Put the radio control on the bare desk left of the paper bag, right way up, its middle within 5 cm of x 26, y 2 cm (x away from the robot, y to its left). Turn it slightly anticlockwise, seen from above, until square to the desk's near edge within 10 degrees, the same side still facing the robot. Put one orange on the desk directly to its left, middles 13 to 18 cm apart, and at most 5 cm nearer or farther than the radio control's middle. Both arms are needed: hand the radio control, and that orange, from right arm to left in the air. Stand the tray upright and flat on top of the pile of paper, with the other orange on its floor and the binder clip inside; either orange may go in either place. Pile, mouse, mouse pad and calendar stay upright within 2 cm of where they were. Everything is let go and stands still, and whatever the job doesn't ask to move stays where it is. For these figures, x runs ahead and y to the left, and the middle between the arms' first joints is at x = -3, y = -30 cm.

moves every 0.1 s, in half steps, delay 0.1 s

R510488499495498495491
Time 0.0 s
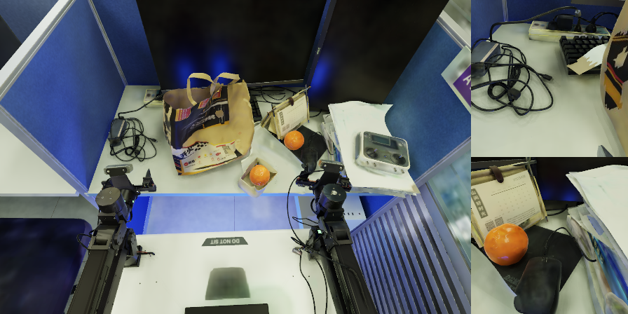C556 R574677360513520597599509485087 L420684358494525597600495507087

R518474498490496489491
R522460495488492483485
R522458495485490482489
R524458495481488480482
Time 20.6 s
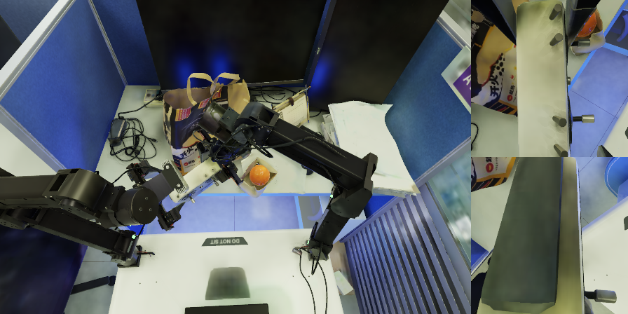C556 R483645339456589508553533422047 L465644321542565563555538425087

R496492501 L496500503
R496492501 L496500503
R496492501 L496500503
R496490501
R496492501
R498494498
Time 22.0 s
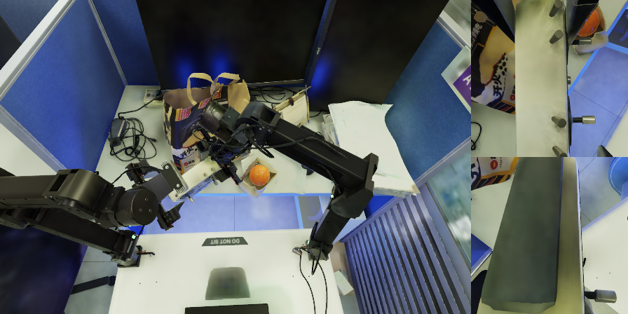C556 R483644339454589508553534422047 L464644321541565564555539426087

L509510509500498498500
L519520520497498494500
L531526524492500489500
L539528523490504487500
L541528523492506489500
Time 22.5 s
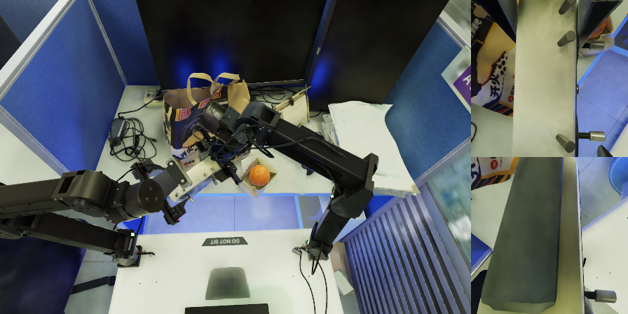C556 R483644339454589508553534422047 L467650327541565564559535427087

L539528523494506489500
L535524524497506492500
L533520522497506494500
L526510511499506496460
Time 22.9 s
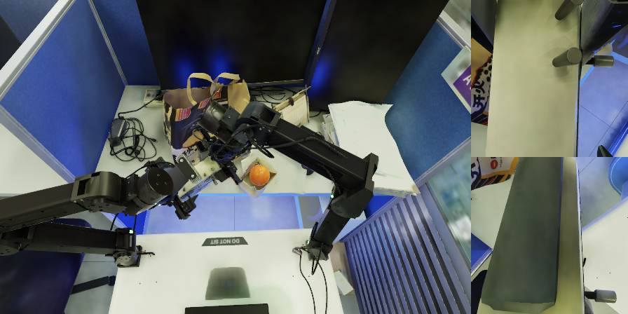C556 R483644339454589508553534422047 L472656332543565563560531426087

L516502502499506496460
L510496499499504496460
L508496497499504496460
L508496499499502496460
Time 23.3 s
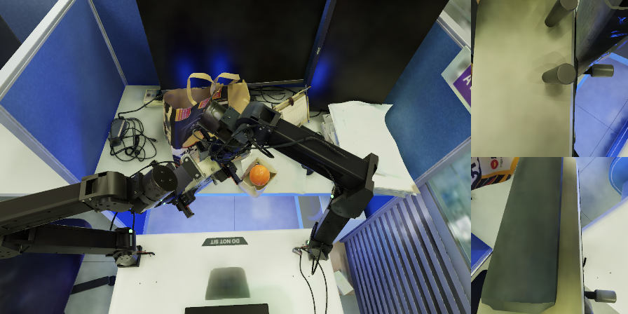C556 R483644339454588508553534422047 L473657332544565562559531425047

L508496499499502496460
L508494499499502496460
R502500500500498500522 L508494499
R502500500500498500522 L506494499
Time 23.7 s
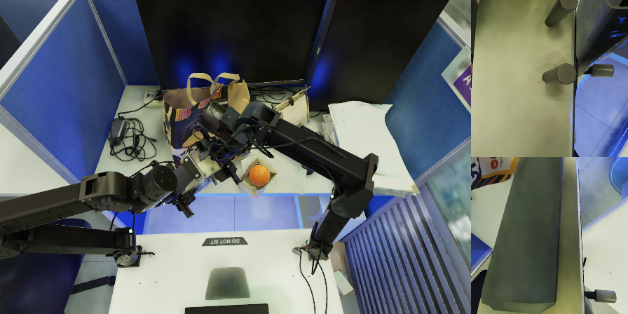C556 R483644339454588508553535422049 L473657332544565562559531425047

R502500500500500500518 L506494499
R508514503501502492500 L508482503503500492490
R509518505501502490500 L513478504505500489490
R508518503499502490500 L513478504505500489490
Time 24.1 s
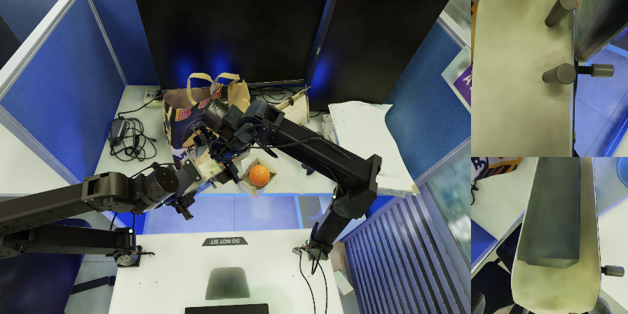C556 R482641338450586508552537423067 L472659331542568560557532424047

R508518503499502490500 L513476506505500489490
R522496501499502490508 L511478507505500489490
R534474501501502490508 L513478504505500489490
R546460500501502490516 L513478506505500489490
R555462501500500486512 L513476506505500489490
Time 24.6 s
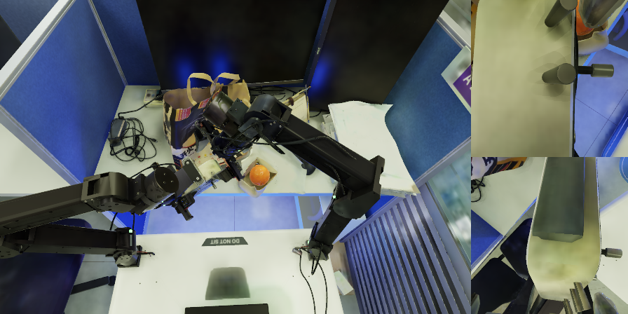C556 R485633338447585509550540423079 L472659331542568560557531424047

R544480500500500486507 L513476506505500489490
R549502522506498487500 L513476506505500489490
R556512545515498490500 L511476507505500489490
R562506558519498493500 L511476507505500489490
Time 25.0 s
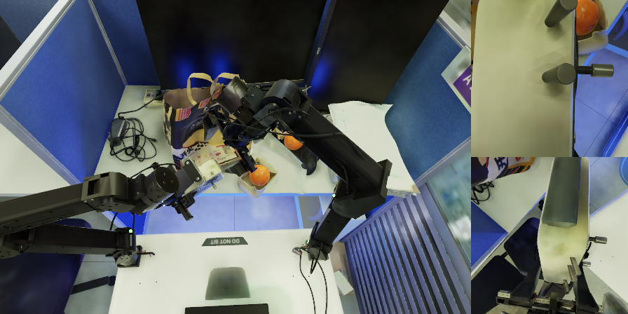C556 R493627341447584512550543425086 L472659331542569559557531424047

R558506559524494495500 L501482508501494490490
R556516559525494493500 L491488507495488491490
R545518549521494491500 L489490508495486491490
R547518546521494491500 L477498507489478489490
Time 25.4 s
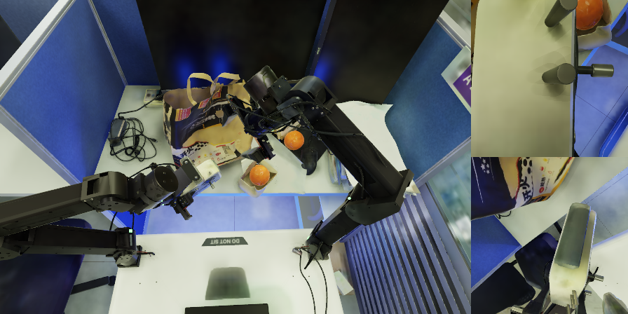C556 R503624352445580525550555433086 L469661331538571559560529425047

R551522552523494491500 L465504507482472488490
R560528555526492486500 L458508506483468490490
R560528557528492484500 L462508505485470490490
R553530547524492485500 L474504505487474490490
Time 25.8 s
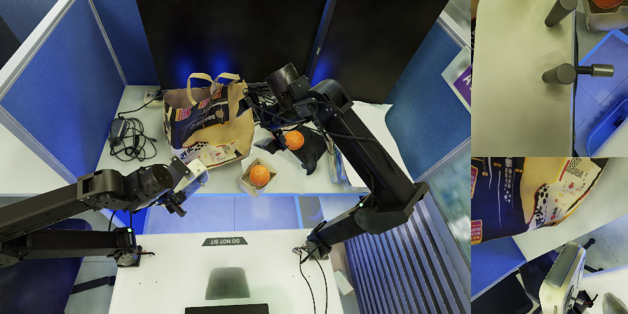C556 R512626360445576536554564445086 L461665331529578556573520434047

R555532547524492483500 L476502505489474489490
R557536547526490480500 L474504503489472489490
R552536541522492481500 L478502503490474489490
R550538540521490479500 L478502503491474491490
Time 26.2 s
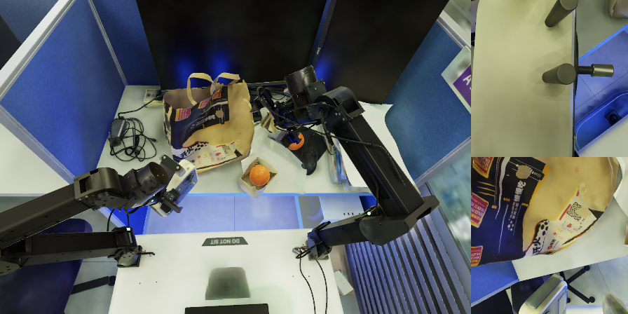C556 R522628368448572546560569459086 L454668330520583552583514446047

R556544543523490477500 L478504503490470489490
R549542538519492477500 L480502505495474491490
R549544536517492476500 L480502505495472491490
R553550537519490473500 L481502507494470489490
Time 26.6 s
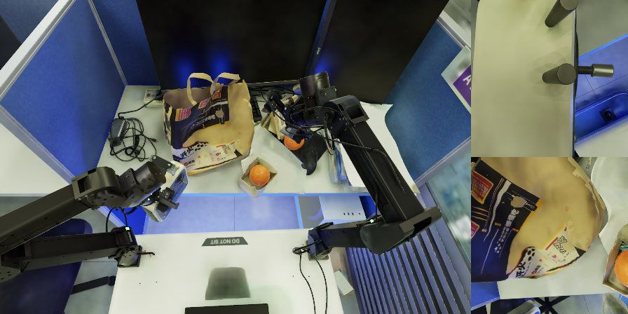C556 R530633374452569554568568473086 L449670330514586549591509460047

R551548532515492474500 L483502506495474491490
R549550532512490472500 L485502506497472490490
R553556533514488470500 L485502506497470490490
R548554528510490472500 L487502508499472490490
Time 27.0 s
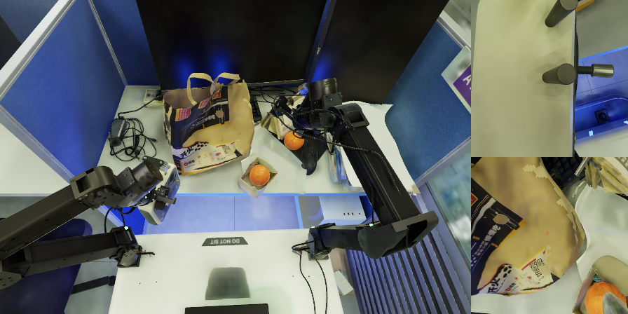C556 R539640380459568560578561485086 L445673329507588547597504477047

R548556526510490472500 L485502508499472490490
R550560528510488470500 L485502510501470490490
R550560524506490473500 L487500510501472492490
R547562522506488473500 L485502512503468490490
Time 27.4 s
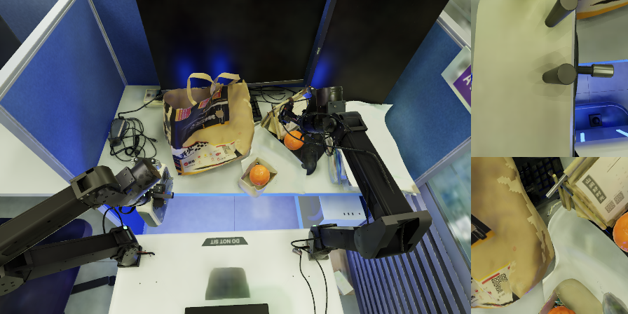C556 R547648384464568564587550495086 L441675330502589545600500494047

R549570522504486471500 L482504515503460490490
R551576519504484467500 L482504519505456489490
R549576518502484467500 L483502520507456489490
R548580514502482469500 L483500524511460490490
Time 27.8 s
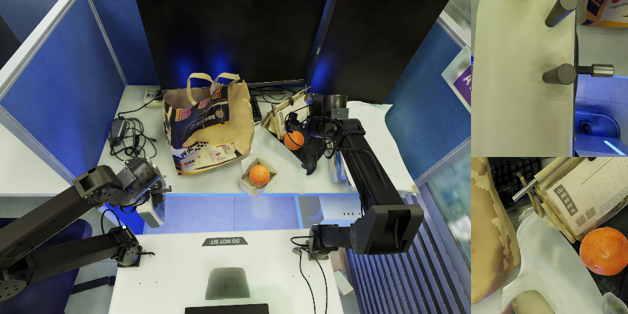C556 R555658388470569566593535506086 L438677331495590542598496519047

R548584512500482470500 L485498526513462492490
R541576509498484472500 L489496526513468492490
R539576505496482472500 L489496526513468492490
R540582501496482472500 L490496528515468492490
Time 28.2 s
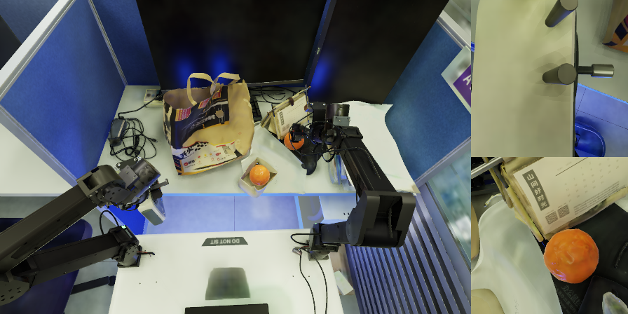C556 R562669390474571565597520517086 L435679333490590543592492538047

R536580497495484476500 L492496527515472494490
R530570496493484481500 L490496532517468494490
R528564496494486483500 L487496536521462491490
R517550494492490487500 L483496541525458491490
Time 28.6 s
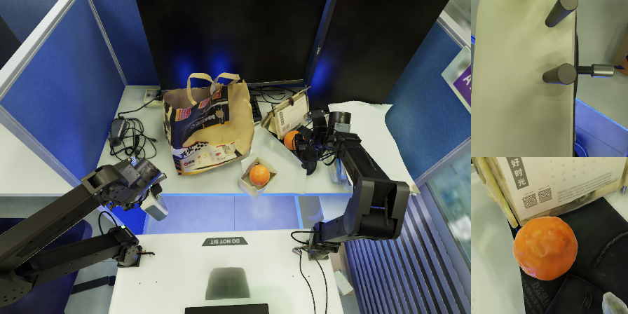C556 R568680390476573564596508527086 L433681336485588545582486555047

R509532491493496493500 L483496543525456491490
R505522491494500497500 L486494544527458490490
R503522490492500499500 L486492544529458490490
R502522488490500499500 L484490547533460492490
